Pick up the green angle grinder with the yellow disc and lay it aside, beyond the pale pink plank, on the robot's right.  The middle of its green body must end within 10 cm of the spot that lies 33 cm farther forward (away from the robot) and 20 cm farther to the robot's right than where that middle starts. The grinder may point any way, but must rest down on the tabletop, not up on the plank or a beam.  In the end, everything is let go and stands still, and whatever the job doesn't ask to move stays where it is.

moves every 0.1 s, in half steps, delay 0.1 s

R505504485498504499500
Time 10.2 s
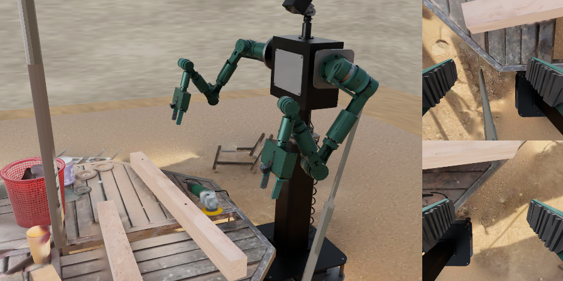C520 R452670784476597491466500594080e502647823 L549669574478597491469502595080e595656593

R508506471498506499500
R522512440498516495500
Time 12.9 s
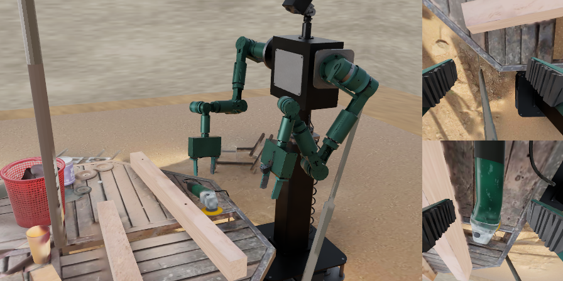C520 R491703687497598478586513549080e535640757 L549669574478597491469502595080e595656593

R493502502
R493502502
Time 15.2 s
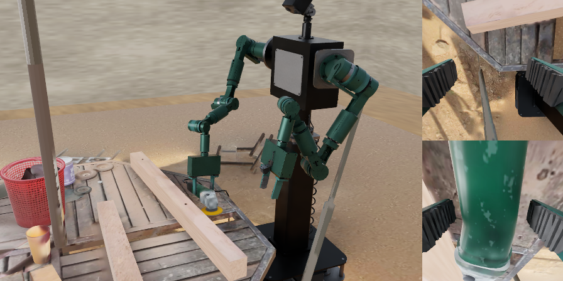C520 R489723681496598479587514547080e525637758 L549669574478597491469502595080e595656593

R495502502
R496502501
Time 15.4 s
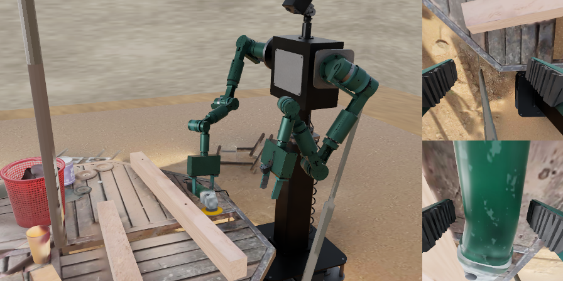C520 R489723681496598479587514547080e525637758 L549669574478597491469502595080e595656593

hold
R495500502
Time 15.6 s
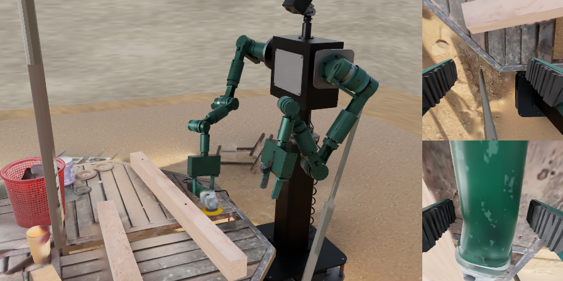C520 R490724681496598479587513547080e525637758 L549669574478597491469502595080e595656593

R495500502
hold
R497502501499500502460
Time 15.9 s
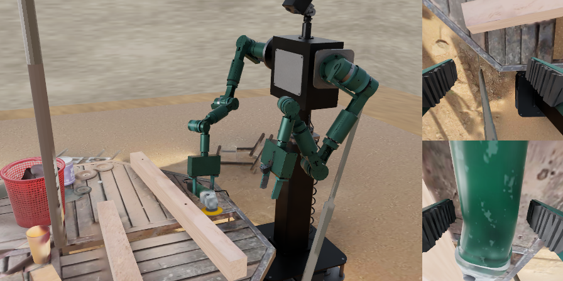C520 R490724681496598479587513547080e525637758 L549669574478597491469502595080e595656593

R497502501499500502460
R497500501500502500460
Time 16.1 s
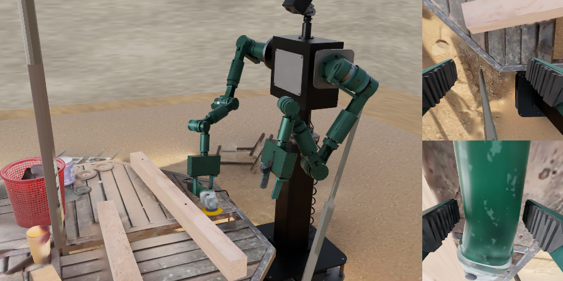C520 R489723681496598478587514547066e525637758 L549669574478597491469502595080e595656593

R497500501500502500460
R497500501500500500460
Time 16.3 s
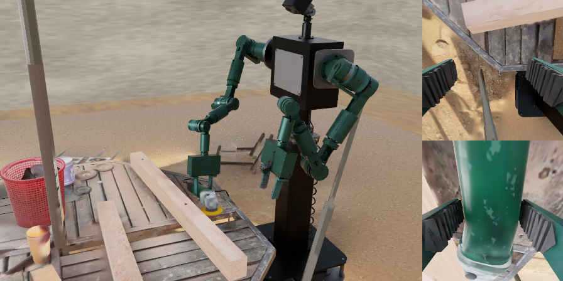C520 R489723681496598478587514546062e525637758 L549669574478597491469502595080e595656593

R497500501500500500460
R497486501
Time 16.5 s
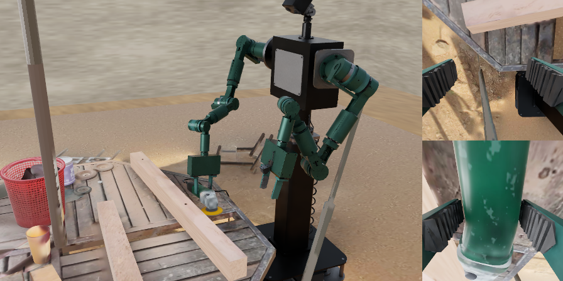C520 R489723681496598478588514546062e525637758 L549669574478597491469502595080e595656593

R497474503
R494458504
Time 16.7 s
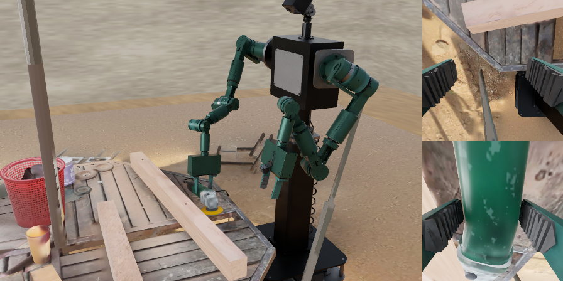C520 R489723683496598480588513546062e525638759 L549669574478597491469502595080e595656593

R485442499
R487454495e473496511
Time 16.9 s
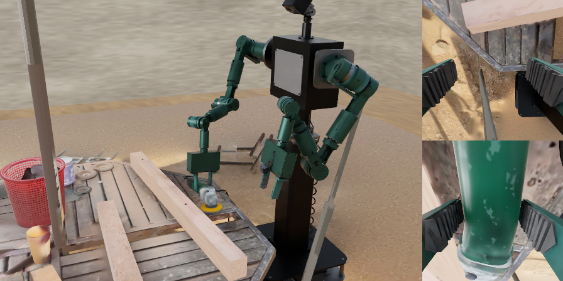C520 R489718684497598481588512547062e525638759 L549669574478597491469502595080e595656593

R488470498e470496513
R489484500
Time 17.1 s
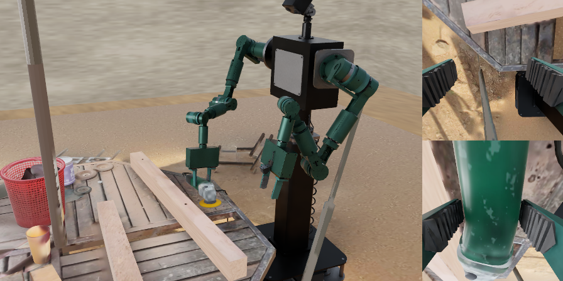C520 R488714684496598481588512546062e522638760 L549669574478597491469502595080e595656593

R494494498
R497498497
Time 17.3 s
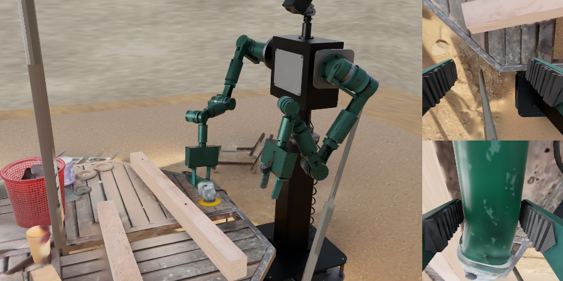C520 R487713684496598481588512546062e521638761 L549669574478597491469502595080e595656593

R497498497
R497496497
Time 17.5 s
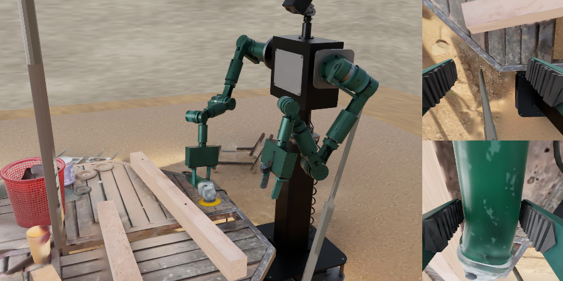C520 R487713684496598481588512546062e521638761 L549669574478597491469502595080e595656593

R497496497
R497498497
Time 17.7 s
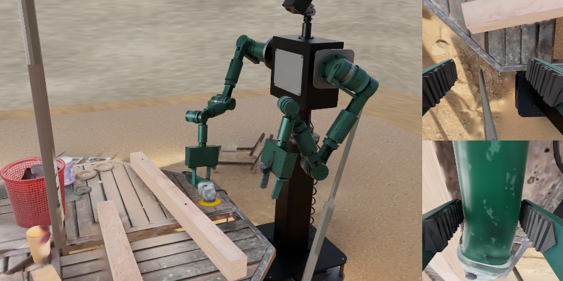C520 R487713684496598481588512546062e521638761 L549669574478597491469502595080e595656593

R497498497
R497496497
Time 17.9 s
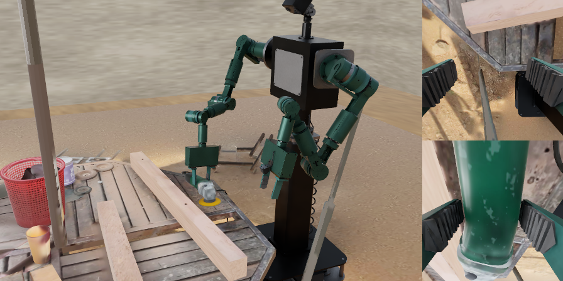C520 R487713684496598481588512546062e521638761 L549669574478597491469502595080e595656593

R497496497
R497498497
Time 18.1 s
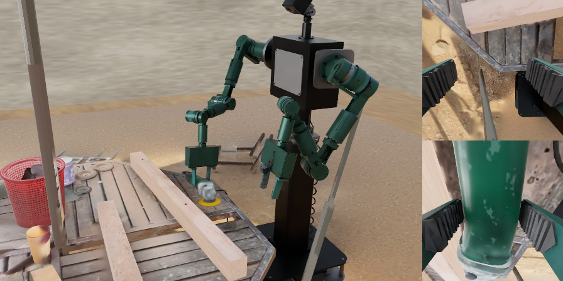C520 R487713684496598481588512546062e521638761 L549669574478597491469502595080e595656593

R497498497
R497496497
R497496497
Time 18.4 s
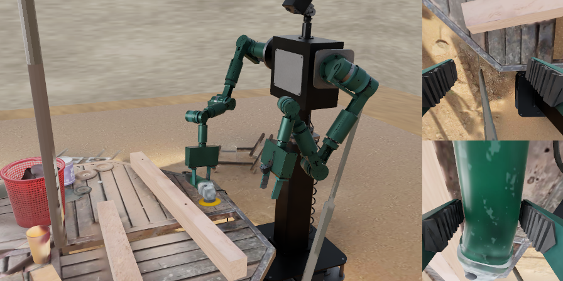C520 R487713684496598481588512546062e521638761 L549669574478597491469502595080e595656593

R497498497
R497498497
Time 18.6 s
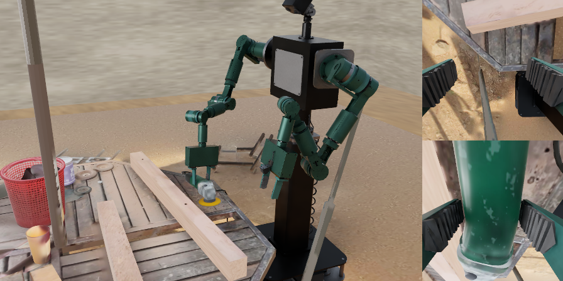C520 R487713684496598481588512546062e521638761 L549669574478597491469502595080e595656593

R497498497
R497498497
R497496497
R497496497
R497498497
R497498497
R497498497
R497496497
R497496497
R497496497
R497498497
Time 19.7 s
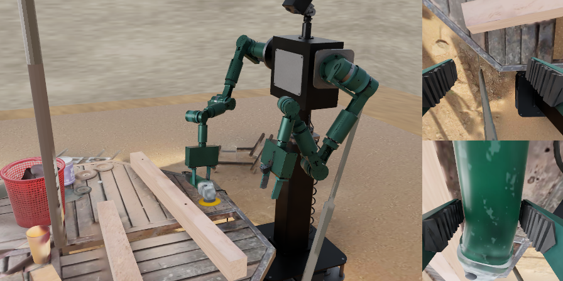C520 R487713684496598481588512546062e521638761 L549669574478597491469502595080e595656593

R497498497
R497498497
R497496497
R497496497
R497498497
hold
R497496497
R497496497
R497498497
R497498497
R497496497
R497498497
R497498497
R497498497
R499496497
R497496497
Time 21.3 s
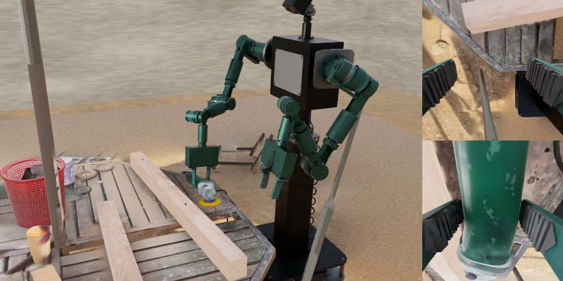C520 R487713684496598481588512546062e521638761 L549669574478597491469502595080e595656593

R497498497
hold
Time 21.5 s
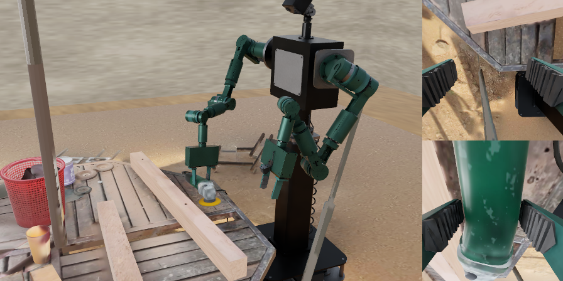C520 R487713684496598481588512546062e521638761 L549669574478597491469502595080e595656593

R497496497
R492484497
R489472500
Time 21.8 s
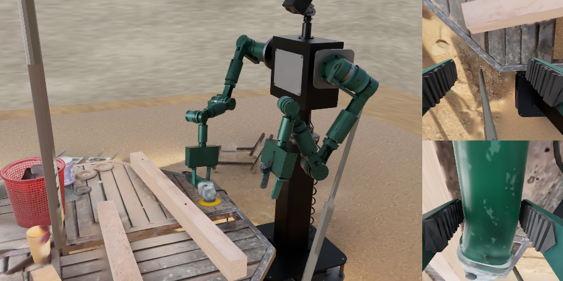C520 R487713684496598481588512546062e521638761 L549669574478597491469502595080e595656593

R475450504497500503490
R463434508496500505490
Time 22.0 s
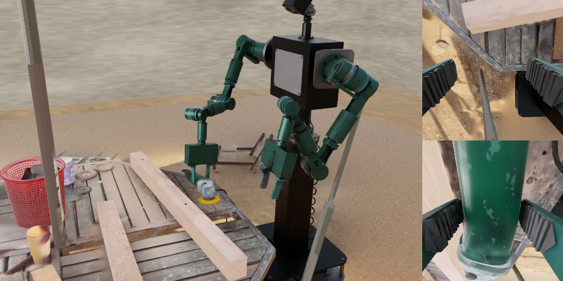C520 R486709684496598481588512546062e520638761 L549669574478597491469502595080e595656593

R434432517495500513490e455494524
R408432525495500520490e446494534
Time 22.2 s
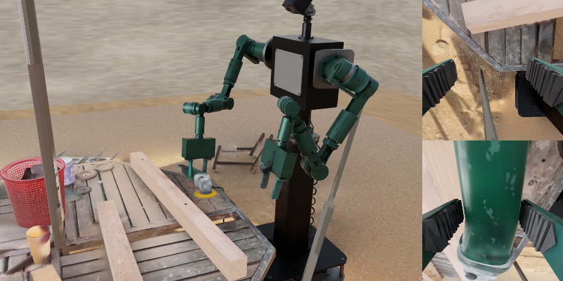C520 R481702685494598479587515546062e517637763 L549669574478597491469502595080e595656593

R389456531494500523490
R381484536493498525490
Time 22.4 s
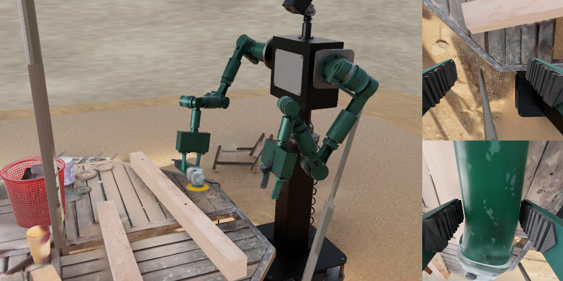C520 R471696688486597478586523546062e512637766 L549669574478597491469502595080e595656593

R380494538492498527490
R378496539492500529490
